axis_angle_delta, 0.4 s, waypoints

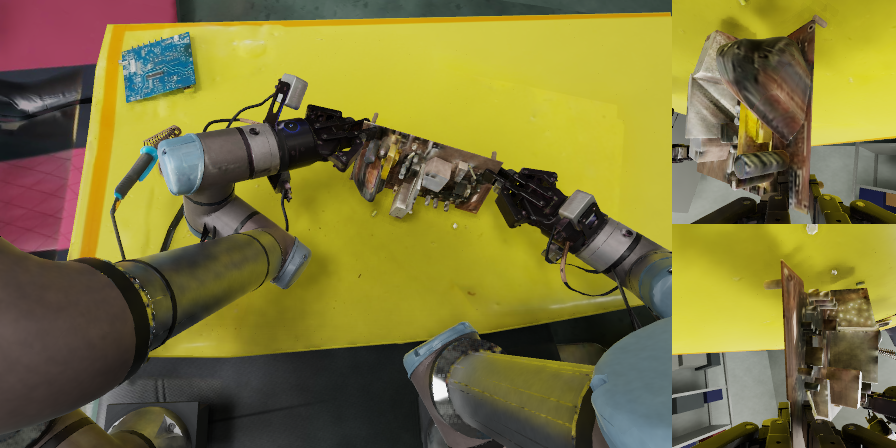R 444 -322 162, 69 69 -20, -66 72 21, 13. L 522 -107 182, 36 -87 -34, 88 44 -19, 18. Camera 199 -37 748, 27 -3 -96, -3 -100 2

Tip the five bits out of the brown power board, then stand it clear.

right position: -3.8 1.3 0.9; rotation: -0.31 -0.95 -0.03 19.2; gripper: 0.0
left position: -4.7 1.5 1.1; rotation: -0.32 -0.95 0.00 19.0; gripper: 0.0
